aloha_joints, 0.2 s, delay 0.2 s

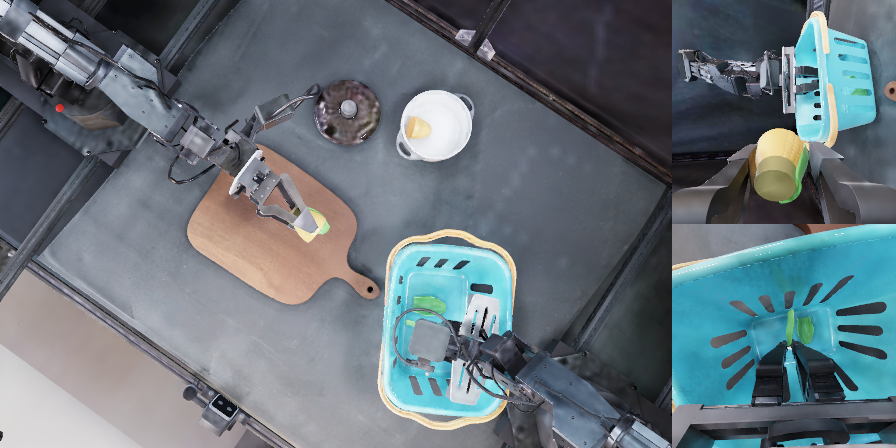R joints -4 -20 60 15 30 -35, -11 -212 65, -11 36 -93, 94 34 2, 3. L joints 4 -10 56 6 -36 -97, 6 43 219, 0 -98 -18, -4 18 -98, 40. Camera -18 -21 912, 7 5 -100, 57 -82 0
[0.068, -0.180, 0.985, 0.100, -0.633, -1.685, 0.62, -0.078, -0.355, 1.045, 0.260, 0.515, -0.619, 0.05]

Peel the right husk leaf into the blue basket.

[0.068, -0.180, 0.985, 0.100, -0.633, -1.685, 0.46, -0.074, -0.300, 1.082, 0.285, 0.443, -0.648, 0.00]
